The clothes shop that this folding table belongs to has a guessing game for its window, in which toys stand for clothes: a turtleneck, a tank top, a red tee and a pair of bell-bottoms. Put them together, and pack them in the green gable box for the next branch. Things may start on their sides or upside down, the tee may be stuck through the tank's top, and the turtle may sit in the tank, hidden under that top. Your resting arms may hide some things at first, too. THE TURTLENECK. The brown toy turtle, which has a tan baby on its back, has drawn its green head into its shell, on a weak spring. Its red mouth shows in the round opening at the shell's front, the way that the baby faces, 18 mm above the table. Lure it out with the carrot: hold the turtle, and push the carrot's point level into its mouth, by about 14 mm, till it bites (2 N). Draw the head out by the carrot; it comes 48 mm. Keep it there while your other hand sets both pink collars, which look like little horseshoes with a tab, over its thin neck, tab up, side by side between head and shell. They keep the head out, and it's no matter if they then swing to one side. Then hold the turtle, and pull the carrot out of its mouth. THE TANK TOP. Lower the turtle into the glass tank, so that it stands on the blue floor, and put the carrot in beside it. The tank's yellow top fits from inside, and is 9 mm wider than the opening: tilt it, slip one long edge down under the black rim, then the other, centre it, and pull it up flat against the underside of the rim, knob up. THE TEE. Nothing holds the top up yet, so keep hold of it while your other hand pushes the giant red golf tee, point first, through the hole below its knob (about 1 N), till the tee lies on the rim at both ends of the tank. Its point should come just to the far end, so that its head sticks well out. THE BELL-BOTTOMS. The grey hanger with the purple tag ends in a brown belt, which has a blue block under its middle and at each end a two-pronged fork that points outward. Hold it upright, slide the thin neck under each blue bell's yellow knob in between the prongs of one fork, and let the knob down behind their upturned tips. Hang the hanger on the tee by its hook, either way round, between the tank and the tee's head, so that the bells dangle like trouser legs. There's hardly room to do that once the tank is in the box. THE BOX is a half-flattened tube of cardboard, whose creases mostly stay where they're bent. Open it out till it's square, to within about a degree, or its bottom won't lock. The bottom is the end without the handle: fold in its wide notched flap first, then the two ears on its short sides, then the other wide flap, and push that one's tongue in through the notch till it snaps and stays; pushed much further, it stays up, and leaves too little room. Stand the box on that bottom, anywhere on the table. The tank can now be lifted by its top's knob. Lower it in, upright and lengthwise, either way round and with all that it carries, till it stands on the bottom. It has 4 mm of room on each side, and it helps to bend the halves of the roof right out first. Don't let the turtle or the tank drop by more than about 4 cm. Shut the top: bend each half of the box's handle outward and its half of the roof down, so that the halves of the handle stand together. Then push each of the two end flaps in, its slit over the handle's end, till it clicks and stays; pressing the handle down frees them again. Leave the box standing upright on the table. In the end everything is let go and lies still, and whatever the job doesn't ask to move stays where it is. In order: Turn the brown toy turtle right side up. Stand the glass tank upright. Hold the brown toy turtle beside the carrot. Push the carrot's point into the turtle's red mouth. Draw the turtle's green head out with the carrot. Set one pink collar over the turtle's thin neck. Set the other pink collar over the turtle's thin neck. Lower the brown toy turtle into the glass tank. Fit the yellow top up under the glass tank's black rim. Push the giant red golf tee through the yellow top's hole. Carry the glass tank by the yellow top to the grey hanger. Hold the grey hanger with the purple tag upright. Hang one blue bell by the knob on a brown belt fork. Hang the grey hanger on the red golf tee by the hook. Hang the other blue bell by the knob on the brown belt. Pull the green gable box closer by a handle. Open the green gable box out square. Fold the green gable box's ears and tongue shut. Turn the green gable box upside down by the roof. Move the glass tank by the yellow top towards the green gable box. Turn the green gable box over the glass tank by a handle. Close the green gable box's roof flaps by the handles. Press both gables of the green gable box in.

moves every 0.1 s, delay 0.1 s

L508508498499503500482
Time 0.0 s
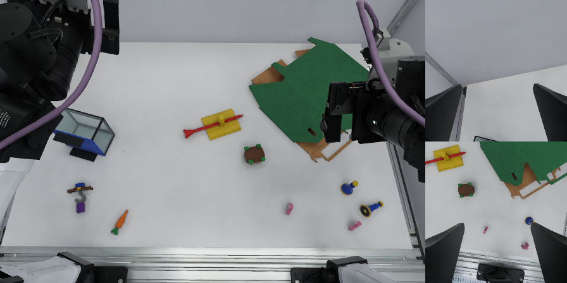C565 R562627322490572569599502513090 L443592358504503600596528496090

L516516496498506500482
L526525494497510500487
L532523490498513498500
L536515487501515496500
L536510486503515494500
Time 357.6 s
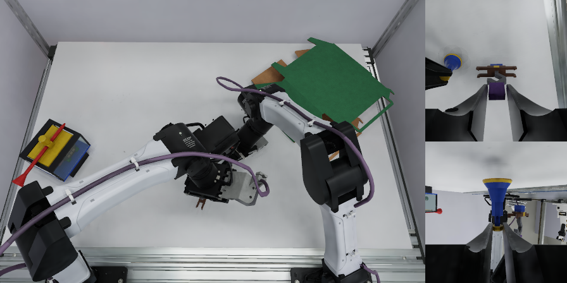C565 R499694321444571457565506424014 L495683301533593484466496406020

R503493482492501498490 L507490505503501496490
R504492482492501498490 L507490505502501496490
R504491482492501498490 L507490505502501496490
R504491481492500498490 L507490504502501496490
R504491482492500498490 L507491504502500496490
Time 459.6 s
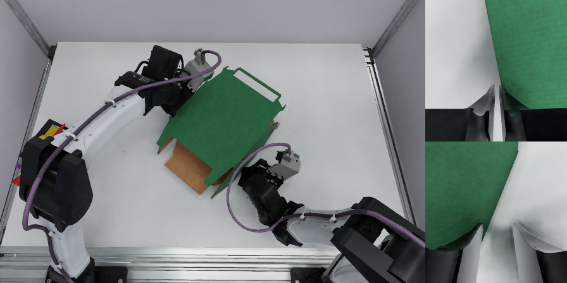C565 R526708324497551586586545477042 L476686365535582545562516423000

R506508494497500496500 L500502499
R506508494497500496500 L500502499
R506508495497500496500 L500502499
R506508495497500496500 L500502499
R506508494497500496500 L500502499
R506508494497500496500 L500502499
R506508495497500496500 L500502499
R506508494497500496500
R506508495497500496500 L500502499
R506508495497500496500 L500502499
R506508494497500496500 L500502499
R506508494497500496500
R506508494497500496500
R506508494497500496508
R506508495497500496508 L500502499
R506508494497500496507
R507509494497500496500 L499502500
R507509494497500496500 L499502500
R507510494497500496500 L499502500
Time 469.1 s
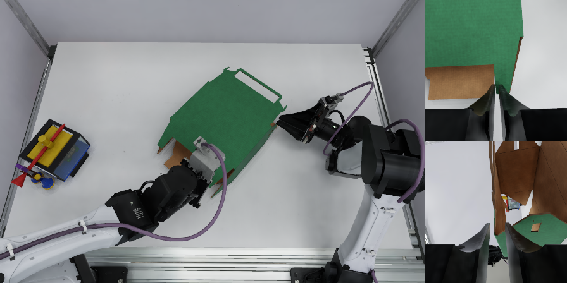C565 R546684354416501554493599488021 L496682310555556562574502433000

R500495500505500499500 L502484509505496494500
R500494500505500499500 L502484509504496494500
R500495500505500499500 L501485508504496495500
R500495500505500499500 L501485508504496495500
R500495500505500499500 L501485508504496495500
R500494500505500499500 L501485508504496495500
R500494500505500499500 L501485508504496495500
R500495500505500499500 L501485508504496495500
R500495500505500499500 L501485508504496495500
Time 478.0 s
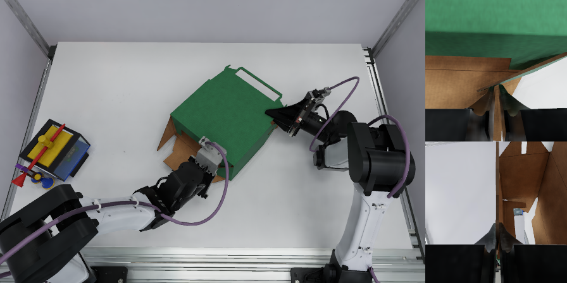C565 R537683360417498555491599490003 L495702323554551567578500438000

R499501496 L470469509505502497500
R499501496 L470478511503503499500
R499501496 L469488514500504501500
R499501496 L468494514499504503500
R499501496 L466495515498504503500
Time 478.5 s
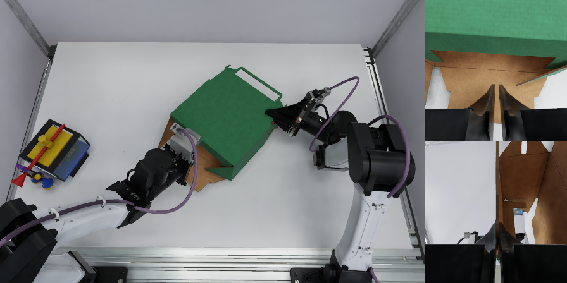C565 R537683360417498555491599490003 L481695331553548570580499440000

R499501496 L469492515499506503500
R499501496 L471491514499506502500
R499501497 L471490517499506502500
R500501497 L473487520500507501500
R500501497 L480484519502507500500
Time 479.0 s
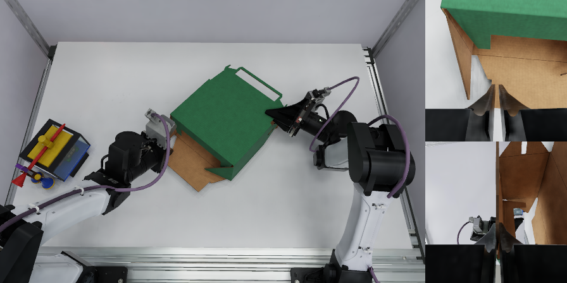C565 R537683360417498555491599490003 L467696337551552568581499441000

R500501497 L482488523503507499500
R500501497 L483496523502507500500
R500501497 L490510519501506500500
R500501497 L498520516502505500500
R500501497 L516515503503506499500
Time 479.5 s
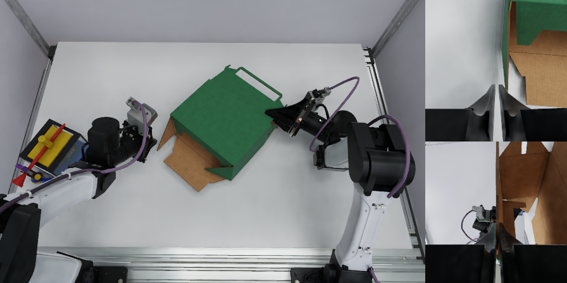C565 R537683360417498555491599490003 L456699344551554567581498441000

R499501498 L527507495505506498500
R499501498 L535498489505505498500
R499501499 L538494490505503498500
R500501499 L537493497503500499500
L536495502502498499500
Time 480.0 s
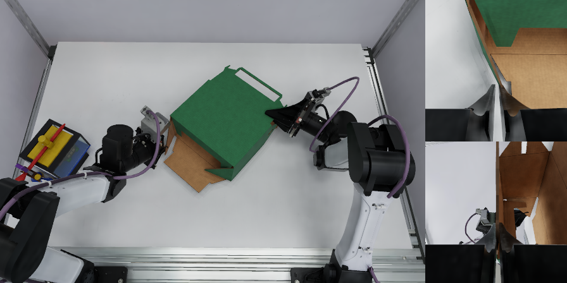C565 R537683359416498554491599490003 L469703340555552565576500435000

L532496510501497499500
L530492519502497498500
L523482512504497496500
L516476500505498496500
L511471481505499496500
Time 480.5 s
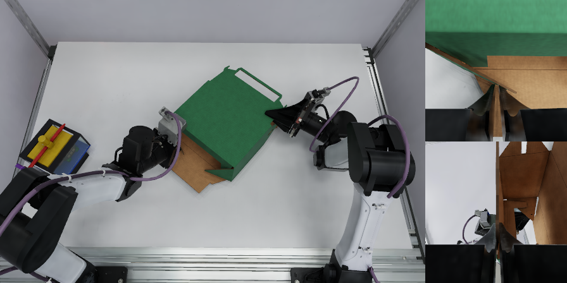C565 R537683359416498554491599490003 L475705341554554565577500436000

L509467469506499495500
L506471471505499496500
L501480468502498498500
L496489465
L493497465498498501500
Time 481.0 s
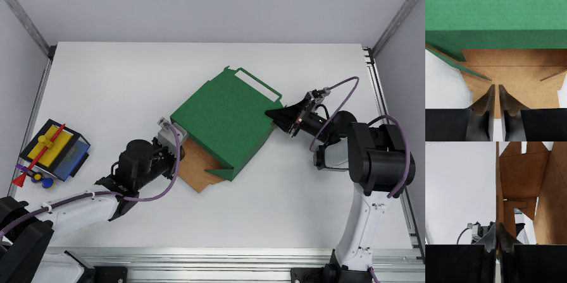C565 R537683359416498554491599490003 L478696329557547567576501435000

L493497462497498501500
L493497462497498501500
L493500467497498502500
L496506469497498502500
L499513474497497502500
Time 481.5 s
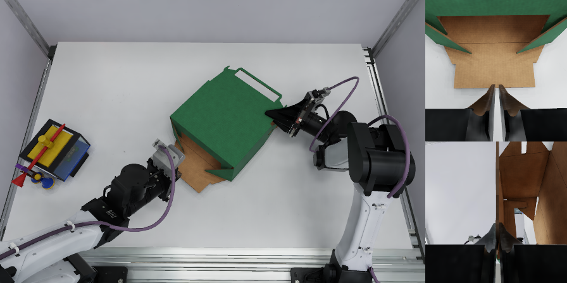C565 R537683359416498554491599490003 L477694315558548566575500434000

L499516479497497503500
L502516485498497502500
L504511493500496500500
L507511495501497499500
L507509496501497498500
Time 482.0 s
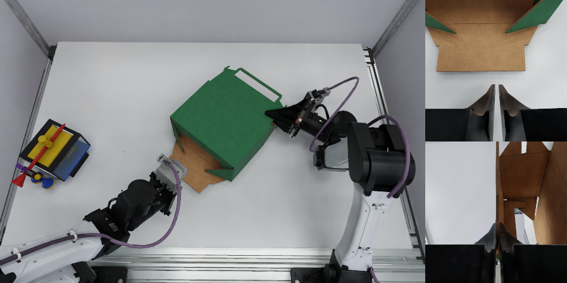C565 R537683359416498554491599490003 L477702308555553564576501435000

L508503499502497497500
L508499501503497497500
L509499501503498497500
L508502500502498498500
L507503499502498498500
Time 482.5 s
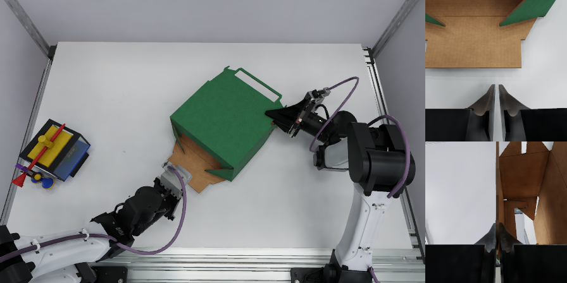C565 R537683359416498554491599490003 L479705307555552565576501435000

L506502499502498498500
L505499500502499497500
L504497501502499497500
L504495502502499497500
L504496502
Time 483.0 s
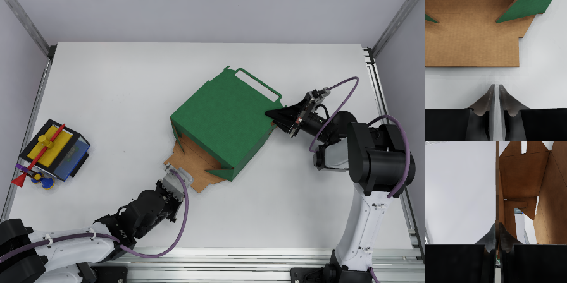C565 R537683359416498554491599490003 L480706307555551566576501435000

L503497501
L503498501
L502498500
L502498500
L502498500
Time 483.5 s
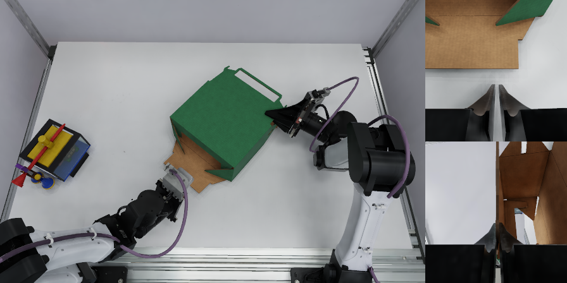C565 R537683359416498554491599490003 L480706307555551566576500436000

L502498500
L502497500
L502498500
L502498500
L502498500
L502498500
R498496502498500498497 L504500502
R496492504496500497497 L505503505
R494488505495500495497 L506505507
R493484507496500493497 L507504508
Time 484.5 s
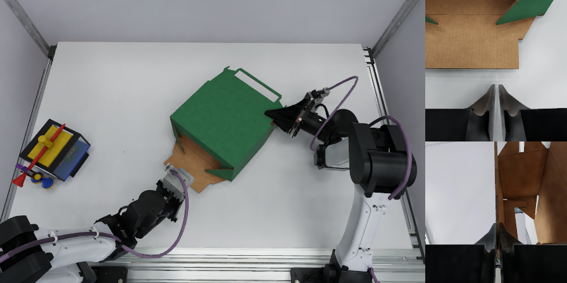C565 R536683359415502553493599485003 L480708307555552566577501436000

R494485506498501494497 L508498508
R495489506499501496497 L509493508502501497500
R496493505 L508491507502501497500
R497494506 L507492506
R497493506 L507492506
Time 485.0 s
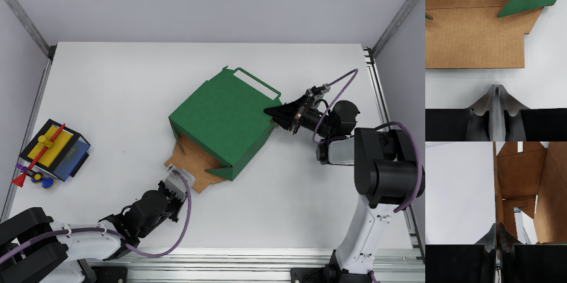C565 R536681359416507553497598483003 L480710307554552566577501436000

R497493506 L507492506
R497493506 L510492510
R497493506 L514492515
R497493505 L519491520
R497494504 L522490523
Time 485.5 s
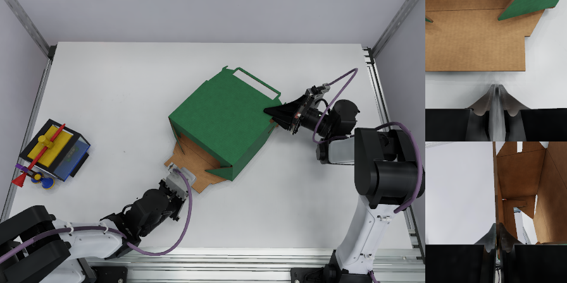C565 R535681360415508553498598482003 L482710310554552566577501436000

R498494503 L519484523
R499495502 L515479522
R499495502 L511475522
R499495502 L511470522503501499500
R501499500504500502497 L514468521504502497500
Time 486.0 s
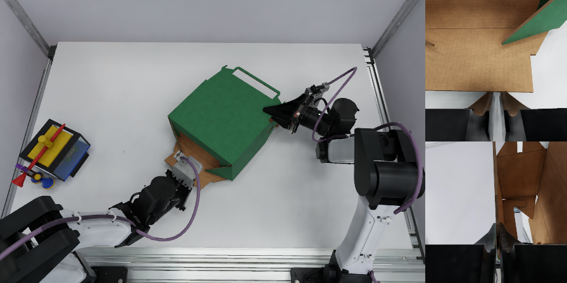C565 R535681360416508553498598482003 L485707316553553566578500437000

R503503498506500504497 L515468520505502496500
R505507497507500506497 L517471520506502496500
R507511495508501507497 L521468523508502493500
R507508495506500506497 L525466526510502491500
R506504495504500504497 L526468527511502490500
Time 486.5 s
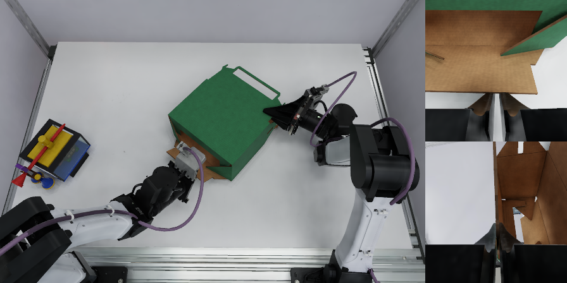C565 R536683360416501554493599487003 L488703320555550567577500437000

R504500495503500503497 L526472528512501490500
R504500495503500502497 L526474528513501490500
R504500495503500502497 L525475528512501490500
R505500495504500501497 L525474528512501490500
R504500495504500501497 L524473528511501491500
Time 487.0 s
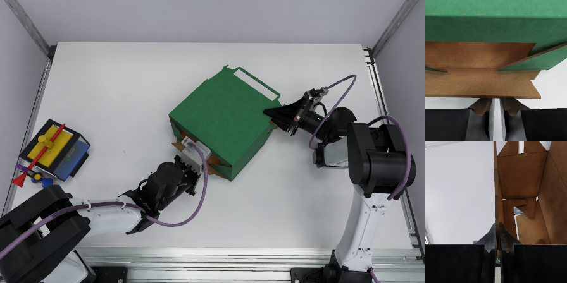C565 R536683360416501554492599486003 L493703325557544569577500436000

R504500495504500501497 L523473527510501492500
R504500495504500501497 L521475525508501493500
R504500495504500501497 L520474523508501493500
R503500495504499501497 L520472523508501492500
R502500494504499501497 L520471523509501492500
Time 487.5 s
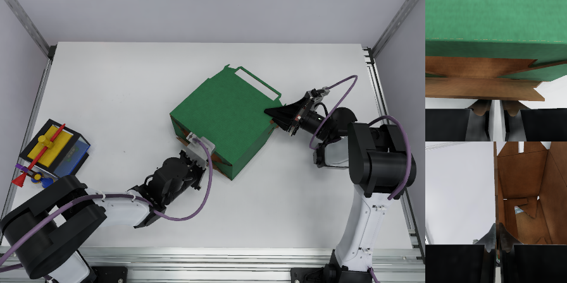C565 R537683361417501555492599486003 L496704329557543570577501437000

R501500493504498501497 L521470523509501492500
R501500493504498501497 L522469524509501492500
R501500493504498501497 L520469522509502492500
R500500493504498501497 L518469519509502492500
R500500493504498501497 L516470517508502492500
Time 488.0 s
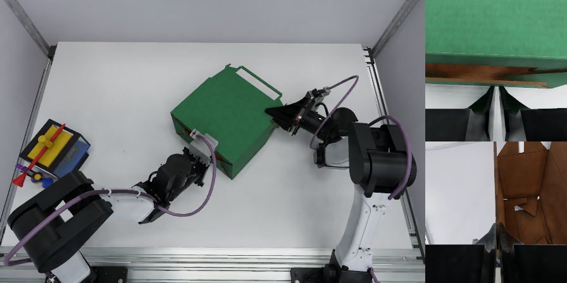C565 R537683361417501556491599486003 L497704331557542570577501437000

R500500492504498501497 L516470517508501492500
R500500492504498501497 L516470517508501492500
R500500492504498501497 L516470517508501492500
R500500492504498501497 L516470516508501492500
R500500492504498501497 L516470516508501492500
R499500492504497500497 L515471515508501493500
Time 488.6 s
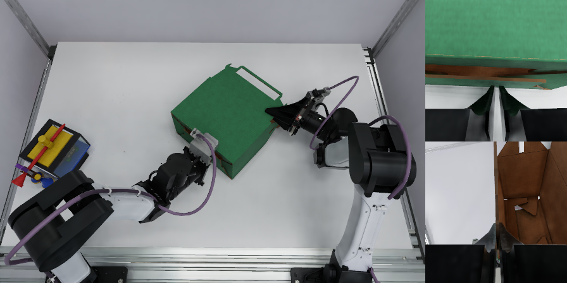C565 R537684361417500556490599486003 L498704332557542570577501437000

R498500492504497500497 L514472513508501493500
R498500492504497499497 L514472513508501493500
R498500492504497499497 L513472513508501493500
R498499492504497499497 L513472513508501493500
R497499492504497499497 L513473513508501493500
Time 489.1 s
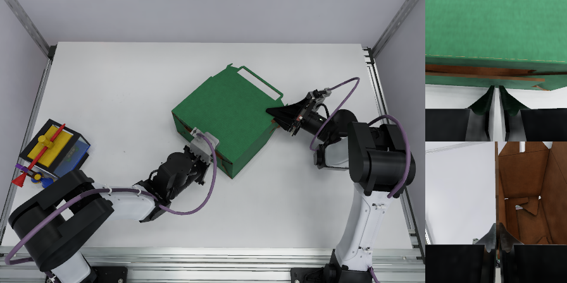C565 R538684361418499557490598486003 L498703332557542570577501437000

R497499493504497499497 L513473513508501493500
R497499492504496499497 L513473513507501493500
R497499493504496499497 L513473513507501493500
R497500493504497499497 L513473513507501493500
R497499493504496499497 L513473513507501493500
R497499493504496499497 L513473513507501493500
R497499493504496499497 L512475511507501494500
R495499492504496499497 L510479508506501494500
R493499491504495498497 L508483505505501495500
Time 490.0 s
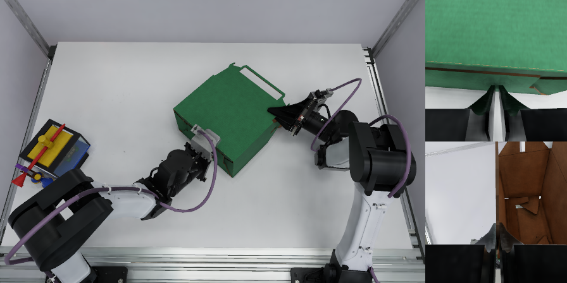C565 R539684362419499558489598486003 L499701334558539571577501436000

R492499490504494498497 L507484504504501495500
R492499490504494498497 L508484504504501495500
R492499490504494498497 L508484504504501495500
R492499490504494498497 L507484504504501495500
R492499490504494498497 L507484504505501495500
R492499490504494498497 L507484504504501495500
R492499490504495498497 L508484504504501495500
R492499490504495498497 L508484504504501495500
R492499490504495498497 L507484504504501495500
R492499490504495498497 L507484504504501495500
R492499490504495498497 L509484506504501495500
R492499490504495498497 L510484508504501495500
R492499490504495498497 L512484509504501495500
R492499490504495498497 L513484511504501495500
R492500490503494498497 L513485509504501495500
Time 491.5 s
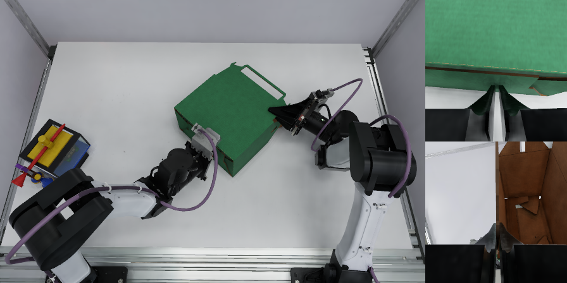C565 R539684362419499559489599487003 L500700335558539571577501436000

R491500489503494499497 L511485507504501495500
R490500488503493499497 L510486505504501496500
R489500488503493499497 L509486505504501496500
R489499488503493499497 L509486505504501496500
R489500488503493499497 L509486505504501496500
R489500488503493499497 L510486505504501496500
R490500488503493499497 L509486505504501496500
R489499488503493499497 L509486505504501496500
R489500488503493499497 L509486505504501495500
R489500488503493499497 L509486505504501496500
R489500488503493499497 L509486505504501496500
R489500488503493499497 L509486505504501495500
R489500488503493499497 L511486506504501495500
R489500488503493499497 L512486508504501495500
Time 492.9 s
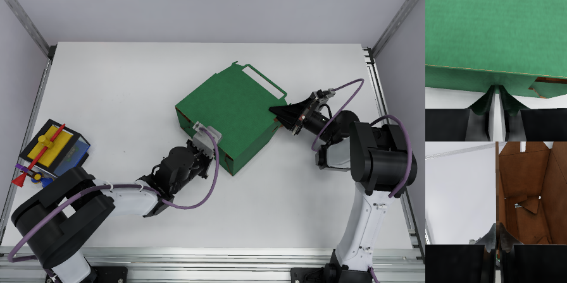C565 R540684362420499560489599487003 L500700336558538572577501436000

R489500488503493499497 L514486510504501496500
R489499488503493499497 L514486510504501496500
R488500487503492499497 L513486508503501496500
R487499487503492499497 L511487506503501496500
R487500487503492499497 L509487505503501496500
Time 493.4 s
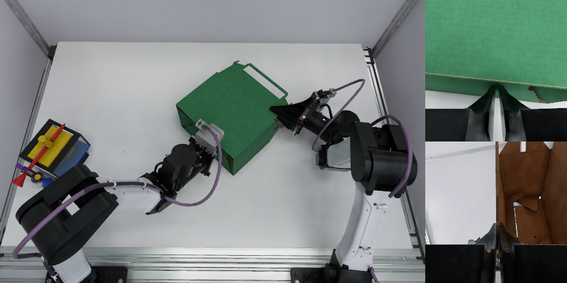C565 R540684363420499560489599488003 L503699338559536572577501436000

R487499487502492499497 L506492502502501497500
R488500487502492499497 L502500498
R488500487502492499497 L500505496
R488500487502492499497 L500506496
R488500487502492499497 L499506496
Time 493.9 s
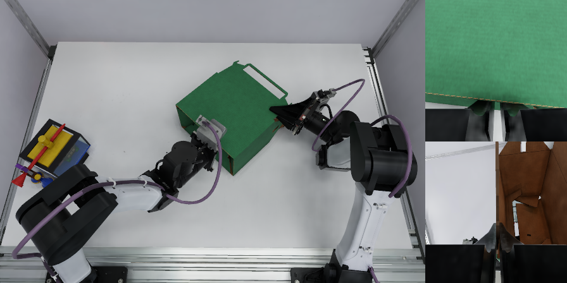C565 R540684362420498560489599488003 L504695340560532573577501436000

R488500487502492499497 L500506496
R488500487502492499497 L500505496
R488500487502492499497 L500506496
R488500487502492499497 L500506496
R488500487502492499497 L500506496
R488500487502492499497 L500506496
R488500487502492499497 L494506491
R488500487502492499497 L489506486
R488500487502492499497 L483506481
R488500487502492499497 L477507476
R489500489502493499497 L473508473497501502500
R494500492502495499497 L472511474497500503500
R499500496 L476513479496500504500
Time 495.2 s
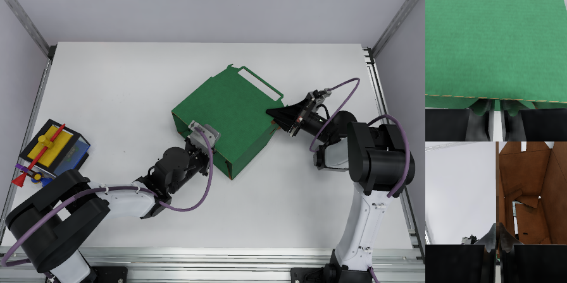C565 R536683359416498554490599488003 L500692335563527573576500435000

L476516480495499505500
R504500501 L476519480495499506500
R504500502 L474521479494499506500
R505500503 L476523480494499506500
R505500504500503500497 L477524481494499507500
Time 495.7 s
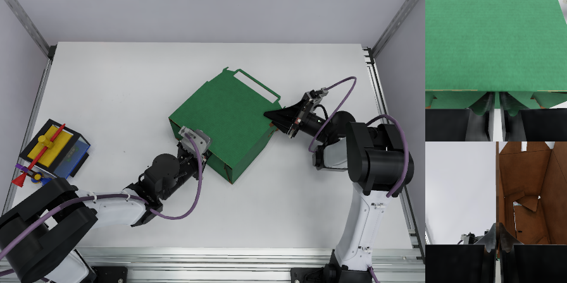C565 R536683358414498552491599489003 L497691332563525574576499435000

R506500505500504500497 L478524481493499507500
R506500505500504500497 L477525481493499507500
R506500505500504500497 L477525480493499507500
R506500505500504500497 L477526481493499507500
R506500505500504500497 L479526482493499507500
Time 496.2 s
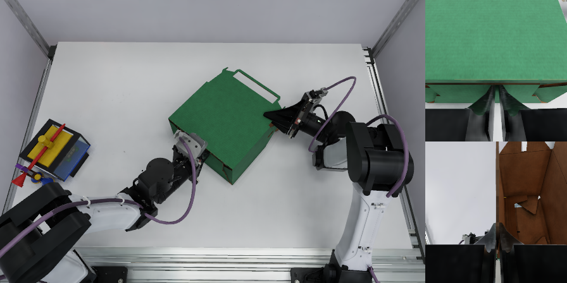C565 R536683358414498551491599489003 L495690330563524574576499435000

R506500505500504500497 L481526484493499508500
R506500505500504500497 L483525485493499508500
R506500505500504500497 L484526486493499508500
R506500505500504500497 L483525486493499508500
R506500505500504500497 L483526486493499508500
R506500505500504500497 L483526486493499508500
R506500505500504500497 L483526486493499508500
R506500505500504500497 L483526486493499508500
R506500505500504500497 L484526486493499508500
R506500505500504500497 L485524487493499507500
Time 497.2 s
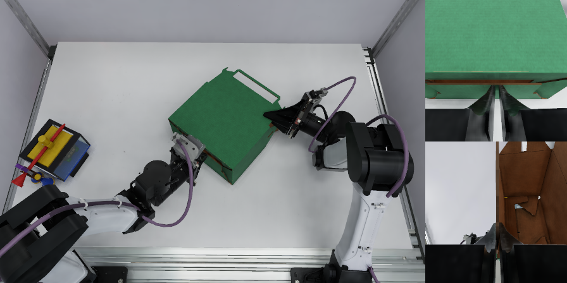C565 R536683358414498551491599489003 L493691329563526574576499435000

R506500506500504500497 L489521491494500506500
R506500506500504500497 L491518492494500506500
R506500506500504500497 L492517493495500506500
R506500506500504500497 L492517493495500505500
R506500506500504500497 L492517493495500505500
